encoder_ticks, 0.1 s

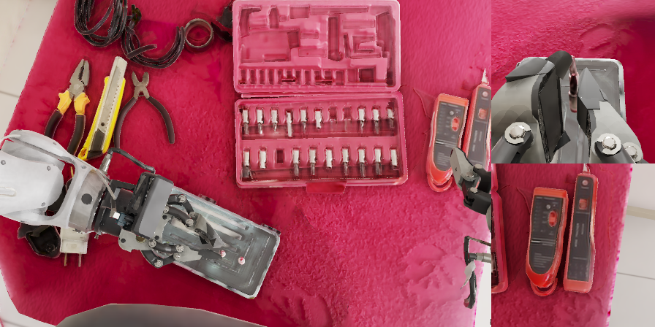R joints -90 -80 92 -127 -77 -4 64, 450 -230 163, 80 15 -59, 18 -98 0, 121. L joints 21 -41 31 -88 59 -18 52, 256 65 84, -5 -99 -12, -100 6 -1, 3. Camera 197 8 956, 19 6 -98, 29 -96 0
1023,1141,3090,599,1174,2001,2775,121,2292,1581,2406,1046,2718,1841,2637,3

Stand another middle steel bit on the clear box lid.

1023,1141,3090,599,1174,2001,2775,121,2294,1579,2405,1051,2718,1843,2640,0
